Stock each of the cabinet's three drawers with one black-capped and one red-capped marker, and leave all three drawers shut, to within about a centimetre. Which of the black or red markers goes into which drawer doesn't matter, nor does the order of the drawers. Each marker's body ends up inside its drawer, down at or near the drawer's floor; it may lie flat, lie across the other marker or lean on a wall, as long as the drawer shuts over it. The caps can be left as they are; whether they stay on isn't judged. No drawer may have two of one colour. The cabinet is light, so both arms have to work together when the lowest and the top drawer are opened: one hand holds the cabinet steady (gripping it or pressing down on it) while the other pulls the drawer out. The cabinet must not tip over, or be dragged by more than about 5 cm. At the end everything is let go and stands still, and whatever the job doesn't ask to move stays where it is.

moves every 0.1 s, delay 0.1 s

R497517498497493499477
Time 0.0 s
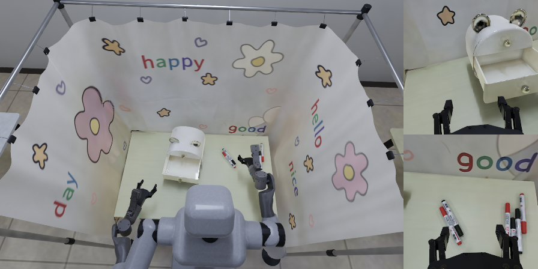C561 R568807382490561578599501511072e591792257 L429803339529525592595502470072e426752206

R493535496494486497477
R494551494492482495486
R492556494491479495500
R496552494491481495500e538475523
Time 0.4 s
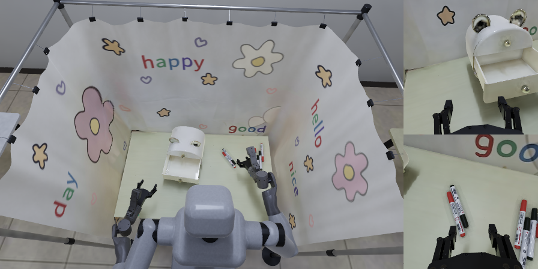C561 R564822380476568569595501533050e603787259 L429803339529525592595502470072e426752206

R497544496493483495500e527480524
R497536497495486496500
R497530497495489497500
R499516499497495498500
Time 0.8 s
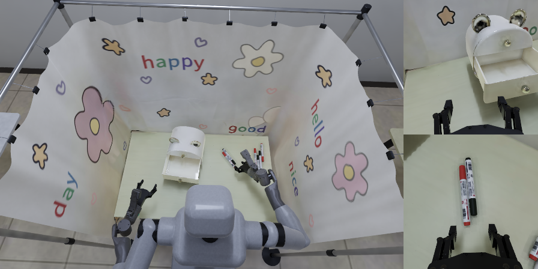C561 R561839378465575555584500554050e613780267 L429803339529525592595502470072e426752206

R501504502
R501499501
hold
hold
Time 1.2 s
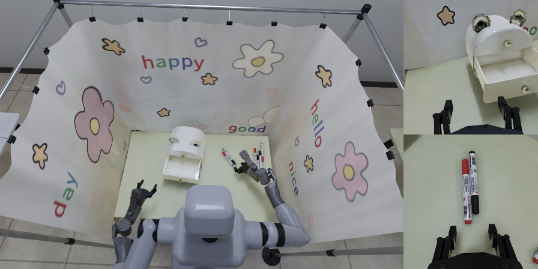C561 R561842378464577553583500556050e613780270 L429803339529525592595502470072e426752206

R489502517
R477503534
R473502538
R477502534
R482505525
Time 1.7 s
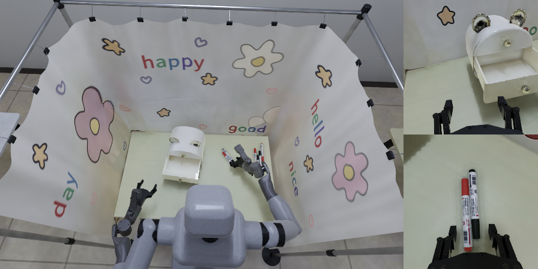C561 R554843390465577553583500556050e606783280 L429803339529525592595502470072e426752206

R485505520
R490507513
R493508509
R497512504
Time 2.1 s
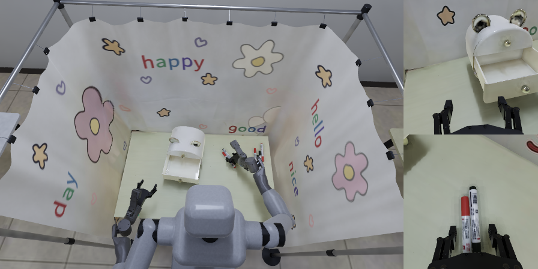C561 R549846397465577553583500556050e601785287 L429803339529525592595502470072e426752206

R498514501
R499514499
R499512499
R499507499
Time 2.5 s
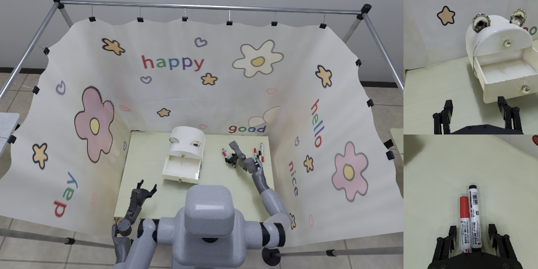C561 R549851398465577554583500556050e599785288 L429803339529525592595502470072e426752206

R499503499
hold
hold
R499500499500500500473
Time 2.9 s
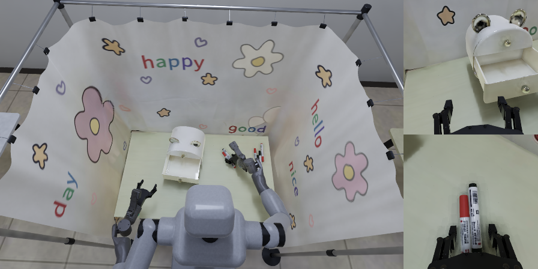C561 R549852398465577553583500556050e599785288 L429803339529525592595502470072e426752206

R499500499500500500473
R499500500500500500484
R500500500500500500493
R500500500500500500493
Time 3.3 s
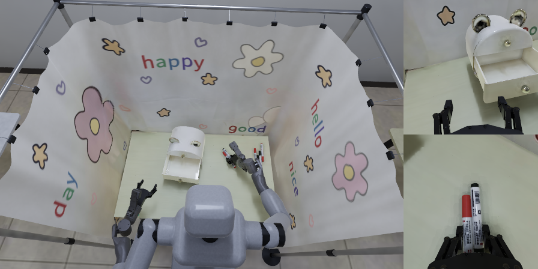C561 R548852398464577553583500556030e599785288 L429803339529525592595502470072e426752206

R500500500500500500493
R500488497
R501476494
R496463486501497501490
R490457477501495501490
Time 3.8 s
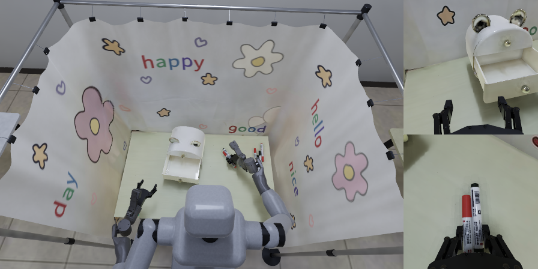C561 R548846395464577553583500556030e601785286 L429803339529525592595502470072e426752206

R480454466501492501504
R474453460501490502500
R470455456501489502500
R469457456501489501500
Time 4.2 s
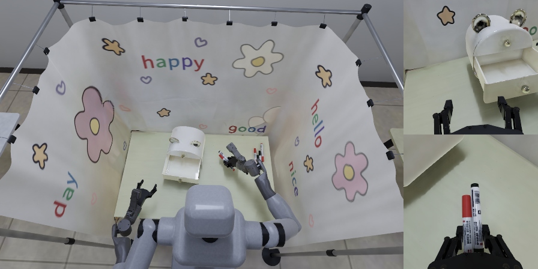C561 R539828381457576549576501565030e608782281 L429803339529525592595502470072e426752206

R465460455500488502500
R462462457500488502500e508493502
R455466462500487501500e499497514
R450469468501487500500
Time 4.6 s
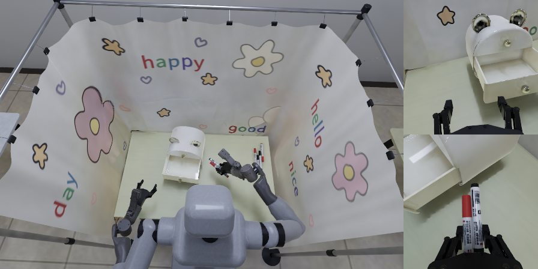C561 R524812363448575540564503577030e610780281 L429803339529525592595502470072e426752206

R440476479501487501500
R438485490501487499500
R434493501500488499500
R434498509500489498500
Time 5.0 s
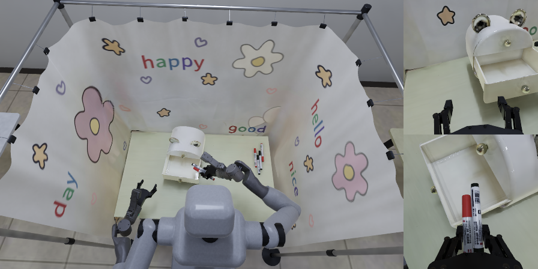C561 R499805356441575529549505587030e605775298 L429803339529525592595502470072e426752206

R442503517500492499500
R450506523500494499500
R464508523499495499500e474474535
R472506520500496500500e481472530
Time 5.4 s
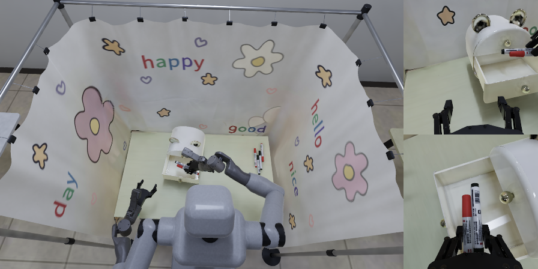C561 R477807362439576521539506592030e590771316 L429803339529525592595502470072e426752206

R488504515
R496501504
hold
hold
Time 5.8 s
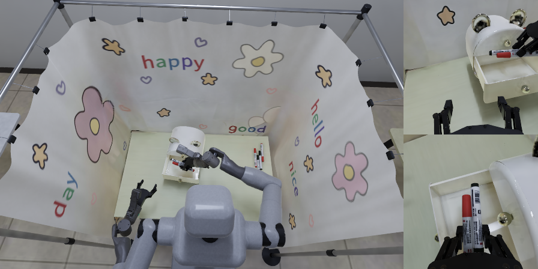C561 R472808367439576520537505593030e586765322 L429803339529525592595502470072e426752206

hold
R501509499
R502520498499501500500
R502532500
R501537503500500499500e499499501
R500535503e497497503
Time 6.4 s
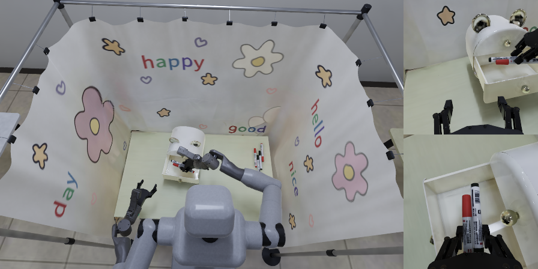C561 R472816367438576520537506593030e586766321 L429803339529525592595502470072e426752206

R500532505500498499500
R499524505
R500519504
R499512503
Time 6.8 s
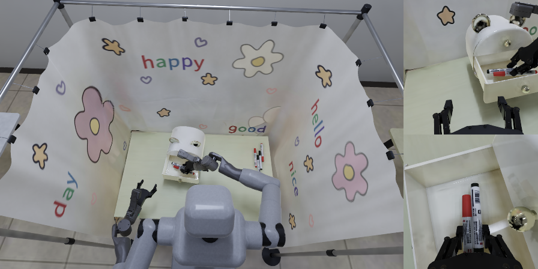C561 R471828369438576519535505593030e584766322 L429803339529525592595502470072e426752206

R500510501
R500505500
R500502499
hold
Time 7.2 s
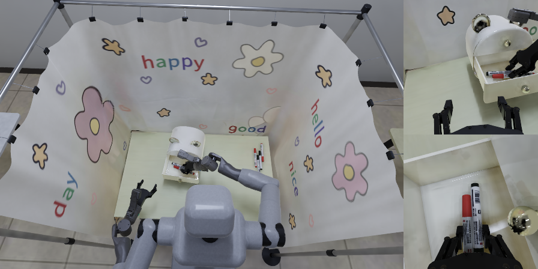C561 R471831369438576519535505593030e583766322 L429803339529525592595502470072e426752206

hold
R500501499500500500514 L500500500500500500464
R500501500500500500511 L500500500500500500464
R500500500500500500507 L500500500500500500477
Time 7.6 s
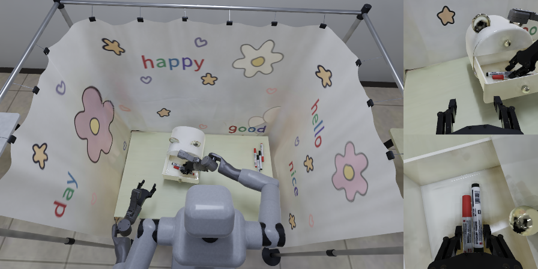C561 R471831369438576519535505593037e583767322 L429803339529525592595502470051e426752206

L500500500500500500494
hold
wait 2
R501490498
R502480496
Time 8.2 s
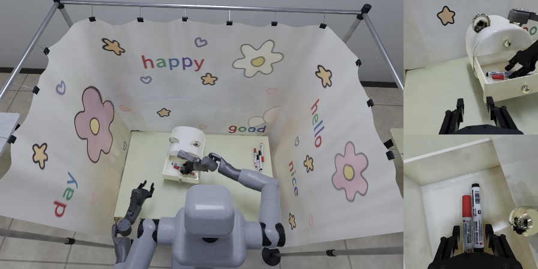C561 R471830369438577519535506593040e584766322 L429803339529525592595502470037e426752206

R502469496500501500500
R502463496
R503461494501502501500 Le509507499
R505462492502503501500 Le510508499
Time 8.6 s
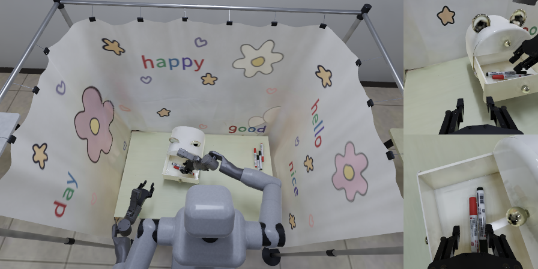C561 R472818366439577519537506593040e586765322 L429804338529526592595502470037e427752206

R506462490502504501500 L499499501
R506460492503505502500e508499497
R503452505504508503500e502494503
R502446519505509502500
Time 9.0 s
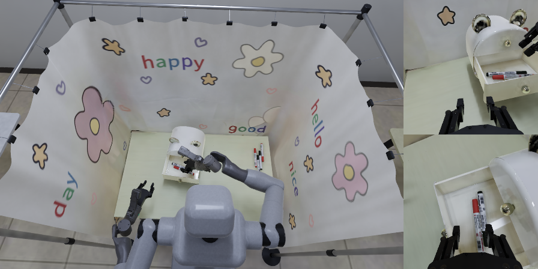C561 R475803363440575526544504590040e588766321 L429803339529525592595502470037e428754205

R498450531505509503500 L510506500495501493500e504506501
R497460538505509504500 L520512499490502486500e500507503
R499474550504510504500e494477516 L525512500489502483500
R499482558504510504500e496471518 L527513500488502483500
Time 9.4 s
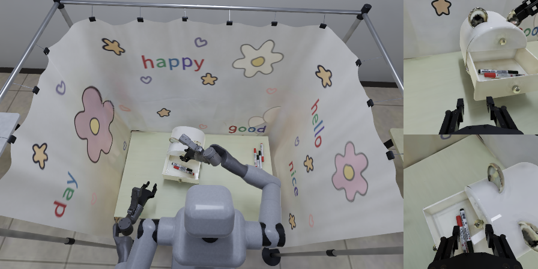C561 R474785376441571539555501583040e584763324 L434807338533531589594486470037e428755206

R504495559504510502500 L527514499488502483500
R504505554503509502500 L526514500489502483500
R503513541501507502500 L525514500488502483500
R503516532501505502500 L525514500488502483500
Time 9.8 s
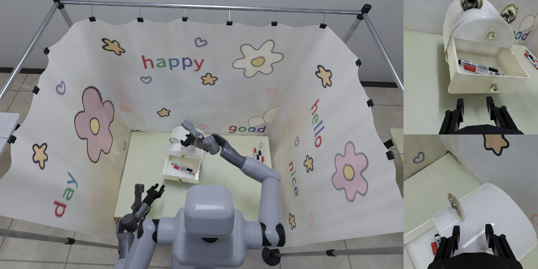C561 R475784399443566550566500575040e582756329 L445813337544536582586457473037e425758209

R502519519501503501500e499495502 L526514500489502483500
R503521510e501497501 L526515500488502483500
R503517504 L526516501488502483500
R502514502 L526515503489502483500
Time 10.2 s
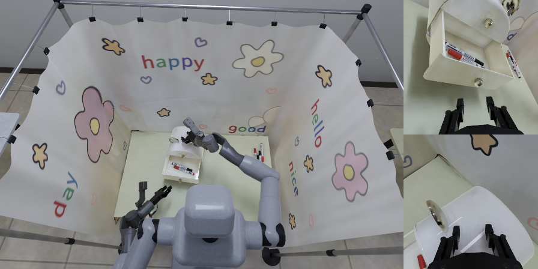C561 R476791406444564553568500573040e581755329 L456819337556538574571433481037e423764214

R502514500 L526515505489502485500
R503513498 L525514507490502486500
R504511498 L521510511494502490500
R504511498 L516509514497501495500
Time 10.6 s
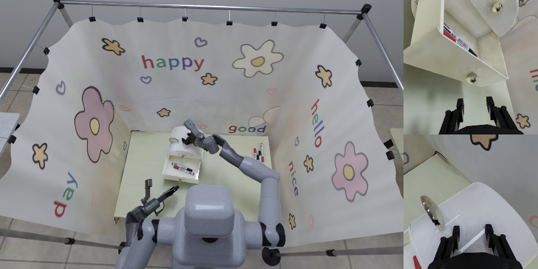C561 R476794406444564553569500573040e581756329 L466825339566536566555417491037e422772220

R504511498 L509504509
R504510498 L504500503
R504510497
R504510497
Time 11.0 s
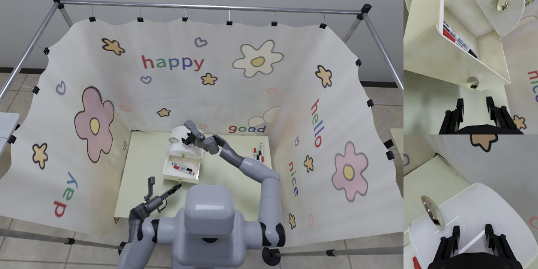C561 R476794406443563553569500573040e582757329 L469826341567535565553415492037e423777224

R504510498
R504510498
R504510498
R504510498
R504510498
R504510498 L501501513
R504510498 L503502525
R504510498 L504500529
R504510498 L503499527
R504510498 L504499532
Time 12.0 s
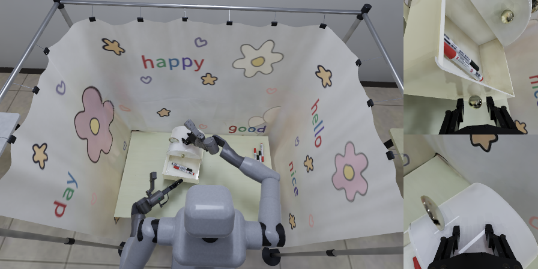C561 R476794406443563553569500573040e582757329 L470827350567536565552415492037e423783231

R504510498 L505499538
R504510498 L505498542
R504510498 L505498542
R504510498 L505498542
